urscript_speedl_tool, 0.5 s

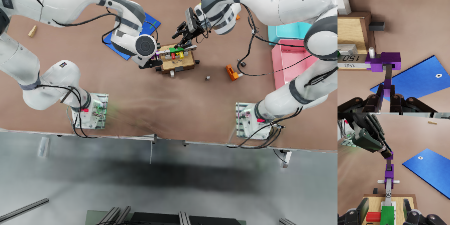R 37 833 591, -77 62 -15, -19 0 98, 57. L -111 835 552, -7 85 52, -98 4 -20, 12. Camera 1035, 0 98 22, 100 0 0

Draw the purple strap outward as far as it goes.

speedl(in_tool([0.000, 0.000, 0.000, 0.00, 0.00, 0.00]), a=5) # right
rq_move(86) # right
speedl(in_tool([0.001, 0.000, 0.000, 0.00, 0.00, 0.00]), a=5) # left
rq_move(255) # left
